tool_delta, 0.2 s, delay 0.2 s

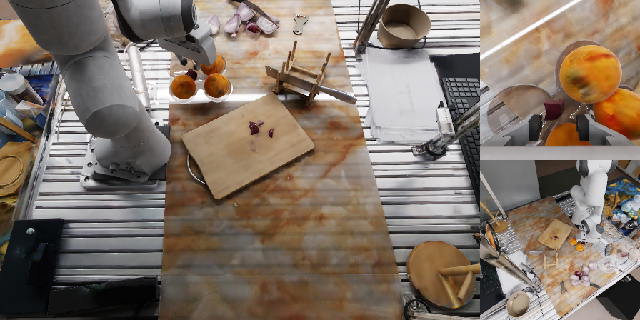R -165 747 649, 6 98 -19, 84 -15 -52, 39. Camera 827, -1 92 40, 100 1 0

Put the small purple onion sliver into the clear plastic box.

R497564468504503490488
